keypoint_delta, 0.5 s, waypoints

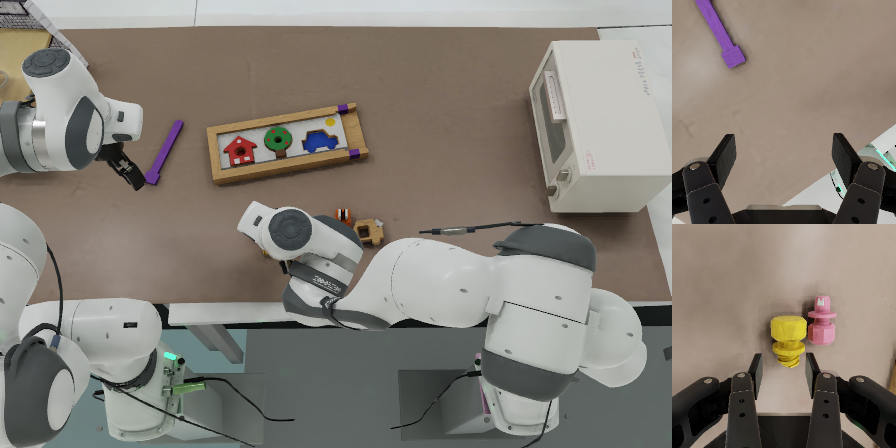R -131 1148 475, -16 94 30, -27 -34 90, 41. L -431 992 564, 0 100 1, 73 1 -68, 78. Camera 1200, 0 91 42, 100 0 0

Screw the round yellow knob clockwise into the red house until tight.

R495522508499501504497494511 L500500500496500503503500497
